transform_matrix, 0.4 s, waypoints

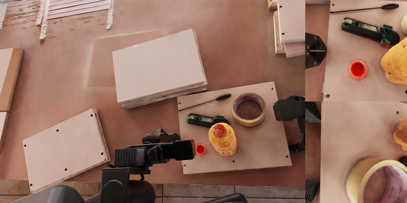R 237 -436 0, 7 39 -92, 98 -21 -1, 103. L 302 -121 34, 28 -30 -91, -92 19 -34, 0. Camera 76 -241 902, 39 17 -90, -24 -93 -28
right matrix: 0.196 0.978 0.073 0.237 0.897 -0.209 0.390 -0.436 0.397 -0.011 -0.918 0.000; gripper: 0.103
left matrix: -0.274 -0.920 0.281 0.302 -0.935 0.188 -0.300 -0.121 0.223 -0.345 -0.912 0.034; gripper: 0.000

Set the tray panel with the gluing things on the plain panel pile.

right matrix: 0.182 0.979 0.090 0.244 0.877 -0.203 0.435 -0.415 0.444 0.000 -0.896 0.009
left matrix: -0.297 -0.918 0.262 0.296 -0.923 0.206 -0.324 -0.121 0.243 -0.338 -0.909 0.038
